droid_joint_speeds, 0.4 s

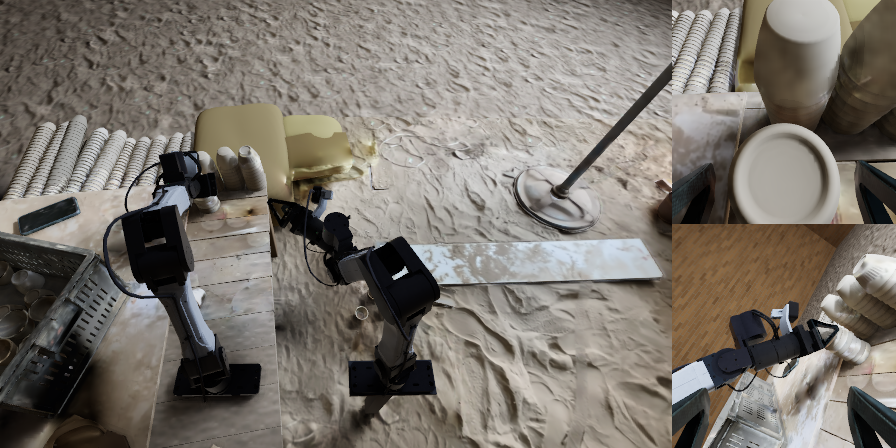R joints 28 99 37 68 -24 61, 367 66 714, 60 79 10, 46 -25 -85, 88. L joints 15 117 83 -9 6 5, 539 340 601, 74 9 -67, 13 -99 1, 87. Camera -187 -48 1427, 57 -3 -82, -2 -100 2

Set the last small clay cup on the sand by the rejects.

[0.11, 0.05, 0.44, -1.00, -0.22, -1.09, 0.11, 0.03, -0.64, -0.24, -0.45, 0.01, 0.01, 0.11]
